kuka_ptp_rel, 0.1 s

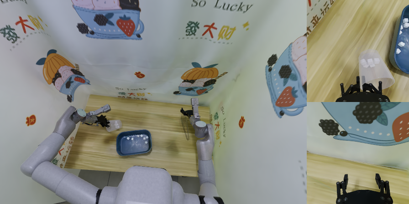R joints 15 15 -7 -103 21 61 -2, 563 -228 142, 79 14 -60, 17 -99 -1, 70. L joints -97 69 122 -80 -53 18 -50, 454 342 90, 21 -45 -86, -87 -49 4, 5. Camera 74 -11 1181, 46 3 -89, 6 -100 0

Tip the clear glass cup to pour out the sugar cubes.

L: PTP_REL {A1 2.31, A2 0.61, A3 -0.37, A4 0.00, A5 -2.77, A6 -3.86, A7 2.35}
L: GRIP(0.0)
